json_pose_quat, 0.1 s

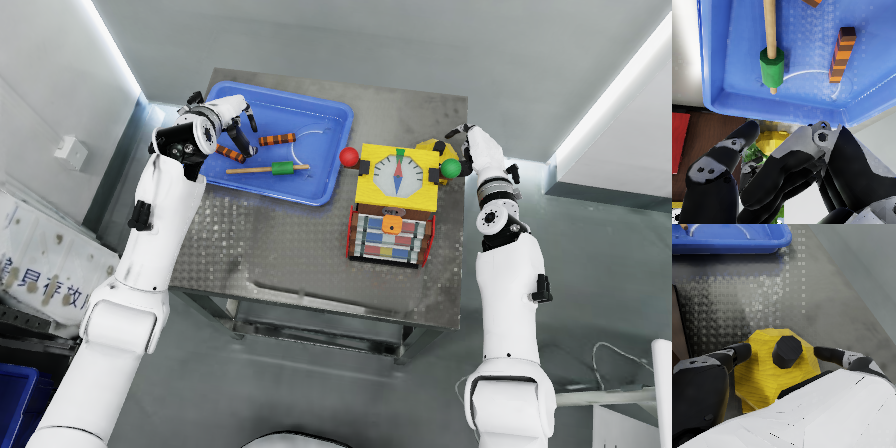R 738 -150 71, 39 69 -61, 92 -33 21, 52, tips -5 96 216, -4 167 206, -15 117 145, -33 120 143, -51 125 142. L 662 207 109, 21 -67 -71, 95 30 0, 36, tips 86 97 177, 88 163 182, 74 120 126, 90 120 117, 107 125 111. Camera 220 -48 799, 40 9 -91, 21 -98 0
{"right": {"position": [0.738, -0.150, 0.071], "rotation": [0.171, -0.704, -0.554, -0.410], "gripper": 0.052, "thumb": [-0.005, 0.096, 0.216], "index": [-0.004, 0.167, 0.206], "middle": [-0.015, 0.117, 0.145], "ring": [-0.033, 0.120, 0.143], "little": [-0.051, 0.125, 0.142]}, "left": {"position": [0.662, 0.207, 0.109], "rotation": [0.307, 0.546, 0.746, -0.227], "gripper": 0.036, "thumb": [0.086, 0.097, 0.177], "index": [0.088, 0.163, 0.182], "middle": [0.074, 0.120, 0.126], "ring": [0.090, 0.120, 0.117], "little": [0.107, 0.125, 0.111]}}

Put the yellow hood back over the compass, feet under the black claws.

{"right": {"position": [0.739, -0.149, 0.069], "rotation": [0.168, -0.703, -0.557, -0.408], "gripper": 0.048}, "left": {"position": [0.662, 0.207, 0.108], "gripper": 0.041, "index": [0.088, 0.162, 0.182]}}
